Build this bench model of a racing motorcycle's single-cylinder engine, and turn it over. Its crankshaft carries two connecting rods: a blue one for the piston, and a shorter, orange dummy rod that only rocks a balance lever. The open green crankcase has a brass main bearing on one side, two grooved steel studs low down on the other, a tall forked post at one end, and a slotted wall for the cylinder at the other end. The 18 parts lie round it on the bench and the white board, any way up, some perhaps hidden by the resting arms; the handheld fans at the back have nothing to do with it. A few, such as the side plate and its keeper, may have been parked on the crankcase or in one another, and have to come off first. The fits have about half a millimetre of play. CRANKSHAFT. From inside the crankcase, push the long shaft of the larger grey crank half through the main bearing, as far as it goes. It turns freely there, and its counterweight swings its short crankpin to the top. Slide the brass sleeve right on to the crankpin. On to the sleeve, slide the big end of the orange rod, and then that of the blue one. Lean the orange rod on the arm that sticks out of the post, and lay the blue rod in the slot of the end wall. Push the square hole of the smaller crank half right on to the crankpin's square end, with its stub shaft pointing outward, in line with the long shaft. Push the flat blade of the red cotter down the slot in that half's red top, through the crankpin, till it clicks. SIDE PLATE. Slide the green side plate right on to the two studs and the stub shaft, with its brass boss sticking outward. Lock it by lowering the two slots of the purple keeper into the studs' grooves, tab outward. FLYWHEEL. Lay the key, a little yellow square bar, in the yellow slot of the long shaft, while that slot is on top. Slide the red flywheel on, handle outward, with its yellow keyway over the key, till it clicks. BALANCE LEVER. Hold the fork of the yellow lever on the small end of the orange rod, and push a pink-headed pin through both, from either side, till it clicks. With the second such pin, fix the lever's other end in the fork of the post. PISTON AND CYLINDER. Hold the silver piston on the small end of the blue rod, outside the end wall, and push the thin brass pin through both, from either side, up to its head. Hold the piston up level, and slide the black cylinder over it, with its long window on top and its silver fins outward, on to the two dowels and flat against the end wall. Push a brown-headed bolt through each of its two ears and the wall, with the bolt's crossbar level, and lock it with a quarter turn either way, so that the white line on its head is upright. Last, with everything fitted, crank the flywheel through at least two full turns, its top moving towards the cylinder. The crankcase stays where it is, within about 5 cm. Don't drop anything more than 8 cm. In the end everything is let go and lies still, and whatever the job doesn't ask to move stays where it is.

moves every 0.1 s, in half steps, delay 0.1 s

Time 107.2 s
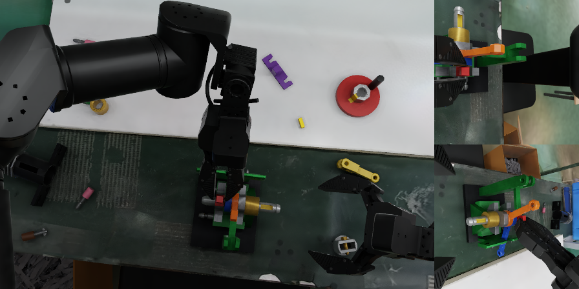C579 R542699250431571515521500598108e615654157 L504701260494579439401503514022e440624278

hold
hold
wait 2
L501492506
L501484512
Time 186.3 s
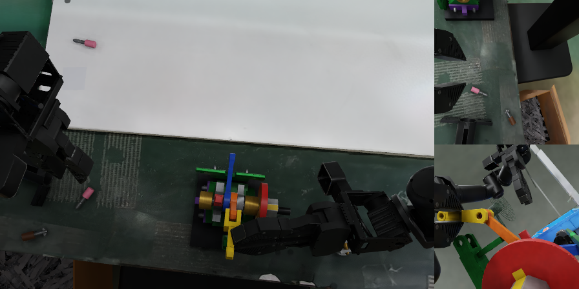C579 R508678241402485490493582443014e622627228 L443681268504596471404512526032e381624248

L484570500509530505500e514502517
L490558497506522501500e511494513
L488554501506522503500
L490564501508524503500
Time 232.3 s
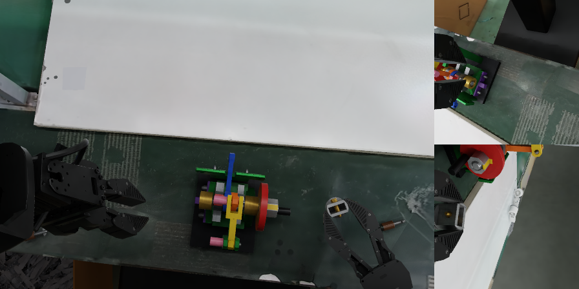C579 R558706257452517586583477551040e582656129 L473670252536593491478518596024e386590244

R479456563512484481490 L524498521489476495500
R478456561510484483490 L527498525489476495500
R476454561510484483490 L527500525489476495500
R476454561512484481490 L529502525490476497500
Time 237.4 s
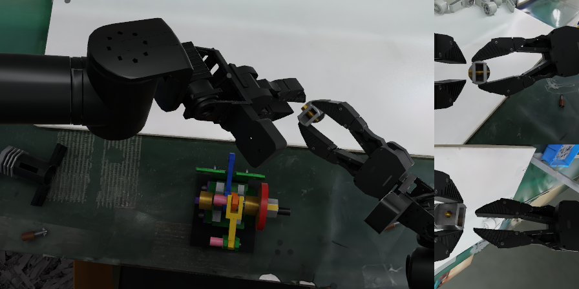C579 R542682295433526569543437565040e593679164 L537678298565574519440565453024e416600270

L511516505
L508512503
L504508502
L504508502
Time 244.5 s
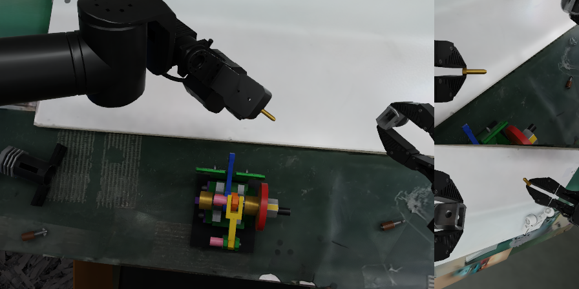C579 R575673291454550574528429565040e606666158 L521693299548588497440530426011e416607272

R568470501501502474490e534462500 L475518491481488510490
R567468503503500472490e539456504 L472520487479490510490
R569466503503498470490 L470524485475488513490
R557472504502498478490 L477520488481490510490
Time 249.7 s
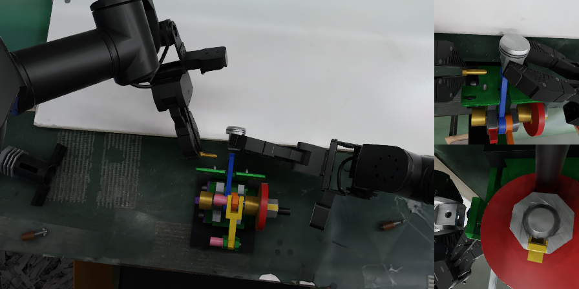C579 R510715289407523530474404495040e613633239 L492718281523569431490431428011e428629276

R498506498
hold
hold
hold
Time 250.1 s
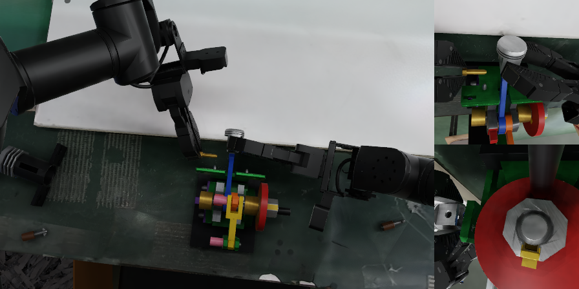C579 R510716288407523529474404494040e612633240 L492718281523569431490431428011e428629276

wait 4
R498500500
R498500500500502498490
R497500494
R499498488
R501500490
R501504490
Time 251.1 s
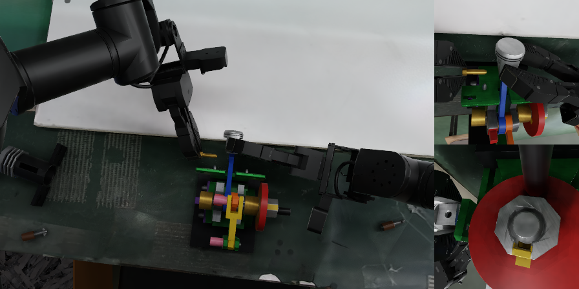C579 R509715287407523530474404494040e613634239 L492718281523569431490431428011e428629276

R499504490
R498504486
R500504484
R500506484
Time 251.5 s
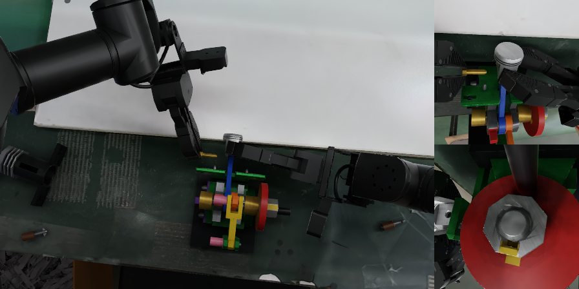C579 R509715285407523530474404494040e613634238 L492718281523569431490431428011e428629276

R500506484
R500506484
R500504486
R499504488
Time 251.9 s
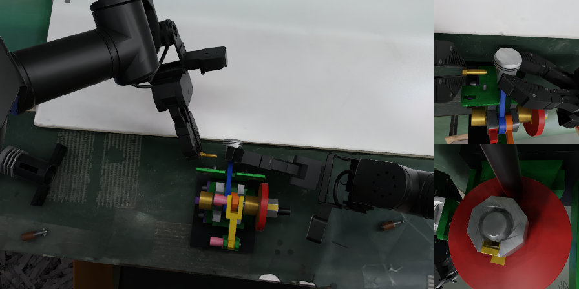C579 R509716283407523530474404494040e614634237 L492718281523569431490431428011e428629276

R499504490
R501504494
R502504496
R502504498
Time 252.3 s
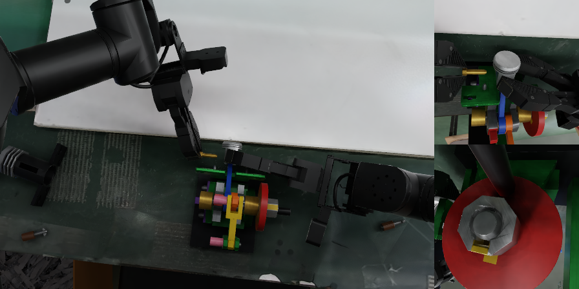C579 R508716281407523530474404494040e615634237 L492718281523569431490431428011e428629276

R502504498
R502504498
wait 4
L500498500
L504498500
L510498499
L514500498
L514500498
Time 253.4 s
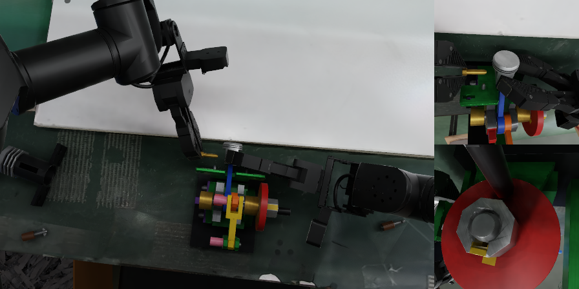C579 R509716281408524530474404494040e615634237 L493717281523569431490431428011e429629276

L510500499
L510500499
L512500499
L514500498
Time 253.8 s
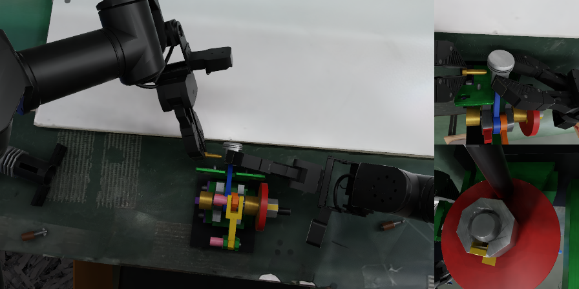C579 R509716281408524530474404494040e615634237 L495717280523569431490431428011e430629276

L512502501
L512502501
L512500499
L514500498
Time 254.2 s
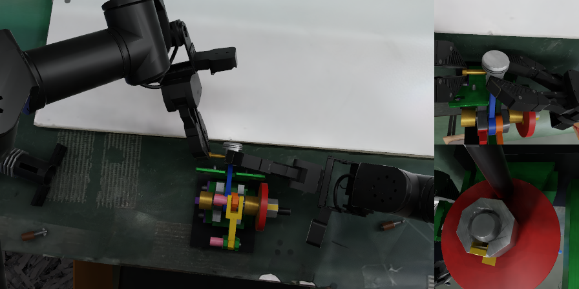C579 R509716281408524530474404494040e615634237 L497717280523569431490431428011e432629277

L514500498
L512500499
L512500499
L514500498
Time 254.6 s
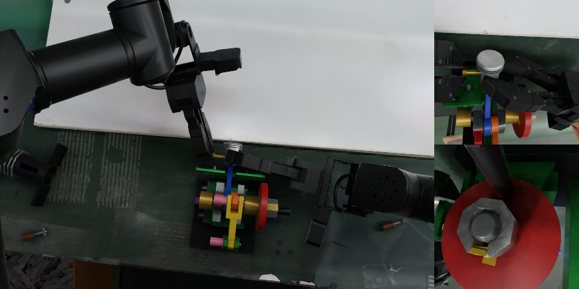C579 R509716281408524530474404494040e615634237 L499718280522569431490431428011e433630277

L512498499
L512498499e500510498
L514500498e502512498
L514498498
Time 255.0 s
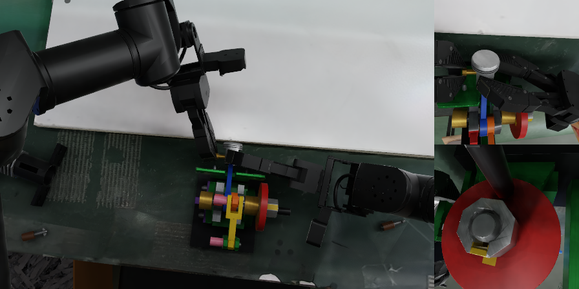C579 R509716281408524530473404494040e615634237 L500718280522569431490431428011e434631277

L508500499
L504500500
hold
hold
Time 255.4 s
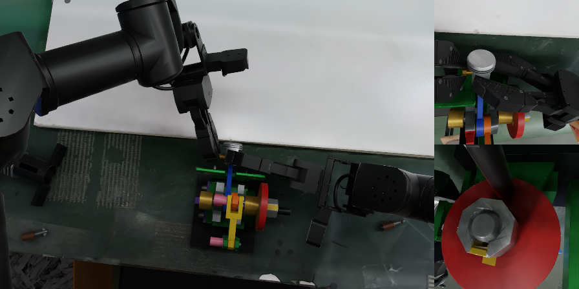C579 R509716281408524530473404494040e615634237 L502718280523569431490431428011e434632277

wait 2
L502500500500500500516
L502500500500500500516
L502500500500500500514
L500500500500500500506
hold
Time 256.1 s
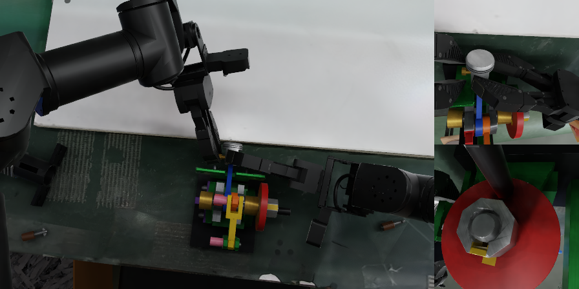C579 R509716281408524530473404494040e615634237 L502717280523569431490431428025e435632277

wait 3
L494500501
L490500501
L488500501
L490500501
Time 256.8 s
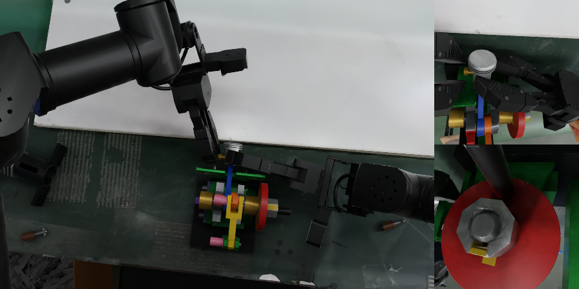C579 R509716281408524530473404494040e615634237 L501718280523569431490431428026e433632276

L494500501499490488500
L496498500498480478500
L494500501495474474500
L502498498495476472500
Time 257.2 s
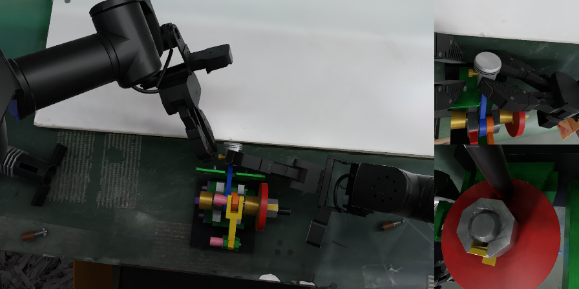C579 R509716281408524530473404494040e615634237 L500718281536565433491431428026e426633275

L500498498498486484479
L500500496500496496479
L504496496500502498485
hold
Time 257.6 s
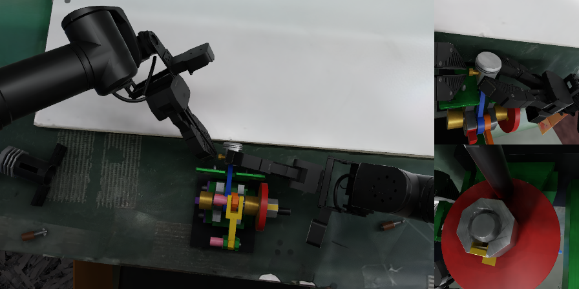C579 R509716281408524530473404494040e615634237 L500717280547560436491431428005e418636272

hold
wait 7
L504500500
L506500499
L508500499
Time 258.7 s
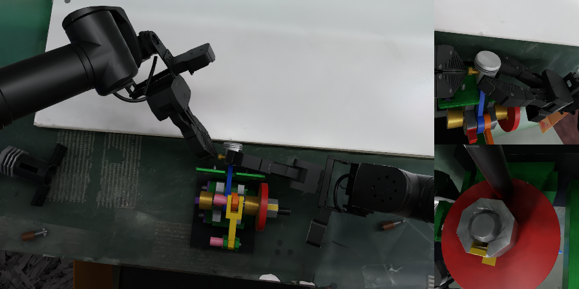C579 R509716281408524530473404494040e615634237 L500717280547560436490431428001e418636272

L508500501
L508500501
L508500501
L508500501
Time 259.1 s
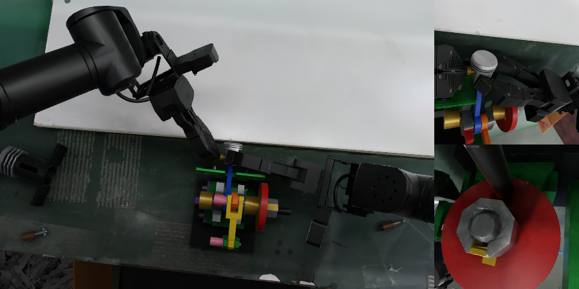C579 R509716281408524530473404494040e615634237 L502717280547560435489431428001e419636273

L508500499
L508500499
L508500499
L506500499
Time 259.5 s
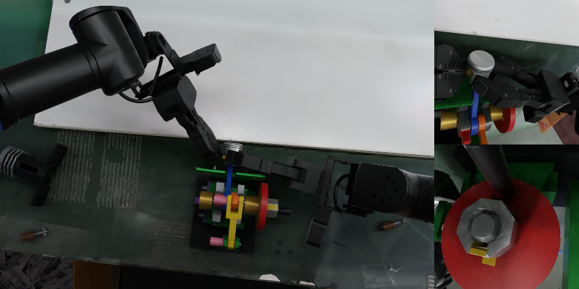C579 R509716281408524530473404494040e615634237 L503717280547560436490431428001e420637273

L506500499
L506500499
L506498499
L506498499
L506498499
L506498499
L500500500
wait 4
L494500501
L486500502
L477490511
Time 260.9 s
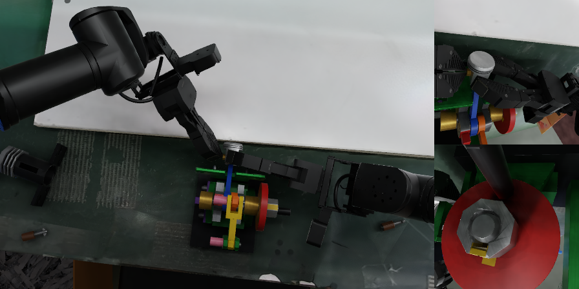C579 R509716281408524530473404494040e615634236 L502718280547560436490431428001e420637273

L470482521
L471474531
L472474535
L454480523512500503540
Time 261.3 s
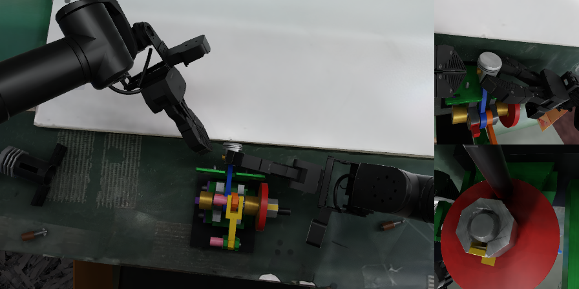C579 R508716281408524530473404494040e615634237 L497714284547560435489431429001e416634272

L435488509522502502540
L425492496526504501540
L430494487526506501540
L442496486522506500530e431492459
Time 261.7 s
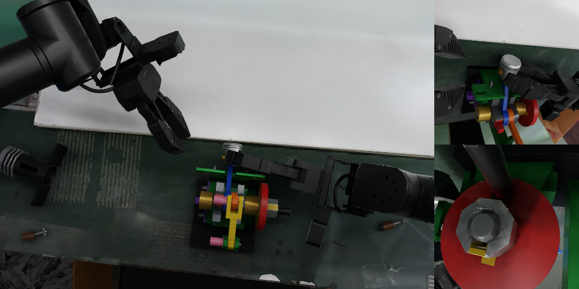C579 R508716281408524530473404494040e615634237 L485712285546569444489442419045e405629268

L442496486522506500519e433496453
L438496485524504499507
L444496488522504500500
L442496488522504502500
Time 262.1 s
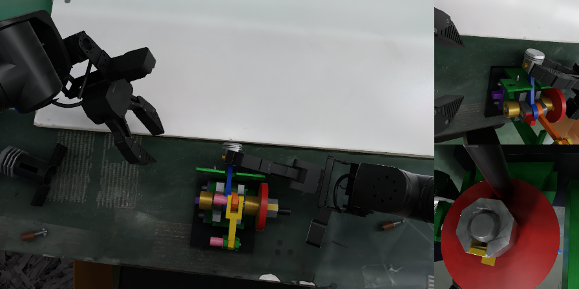C579 R508716281408524530473404494040e615634237 L472712283544578455486457411069e391627258

L434496487524504501500
L443496490522502500500
L444498488522504500500
L436498487526506501500
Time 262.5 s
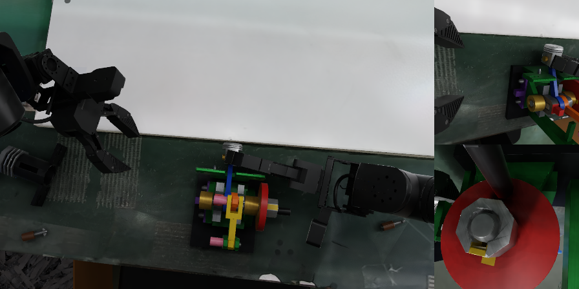C579 R508716281408524530473404494040e615634237 L460711281542585467484472405069e380625245

L440496488522504500500
L444496488522504500500
L436498487524504499500
L444498486520502500500
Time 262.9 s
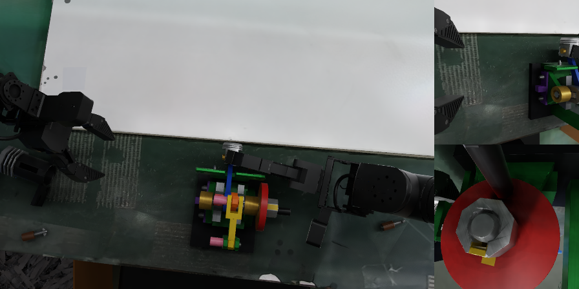C579 R508716281408524530473404494040e615634237 L447711279541589481480489403069e371626230

L442496488520502500500
L436496489526504501500
L440498488522502500500
L444496488522504500500e492488424
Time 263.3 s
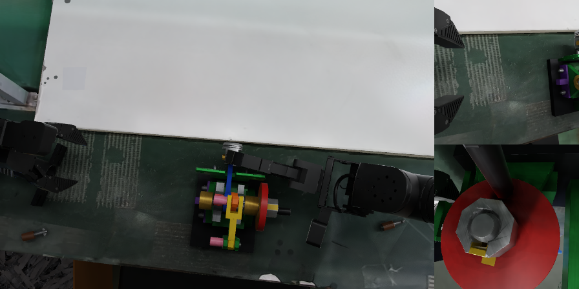C579 R509716281408524530473404494040e615634237 L434711277540592495478505403069e367627212

L435498491526504501500e496482422
L436500489520502502500
L438500489520502500500
L431498491526504501500
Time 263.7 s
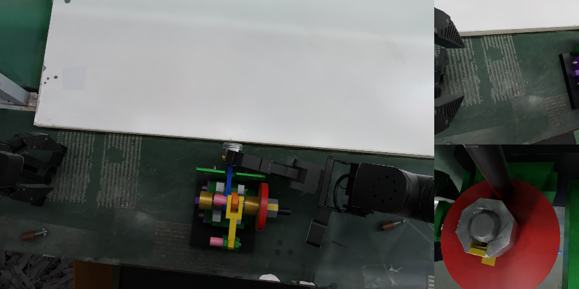C579 R509716281408524530473404494040e615634237 L423710275540591509474521406069e366625197

L434500489522500502500
L443500490518500500500
L447500492518502500500e506484465
L447502494516500500500e507484471
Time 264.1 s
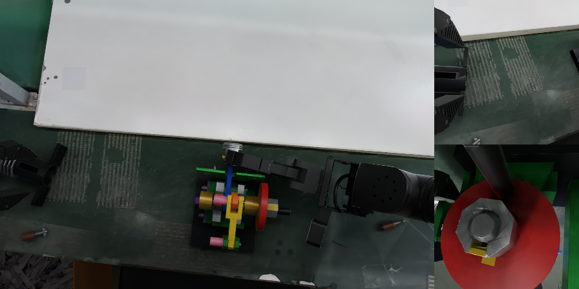C579 R509716281408524530473404494040e615634237 L412710273541588523472536411069e367624186

L455500493512500503500
L472500497508500501500
L482506502508500501500
L482512504508500501500
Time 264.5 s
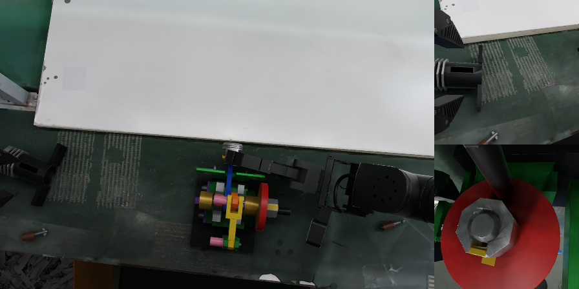C579 R509716281408524530473404494040e615634237 L405710272541587530470543415069e368622181

L484514502506500499500
L486512503506500499500
L488510503
L490508503504500502500
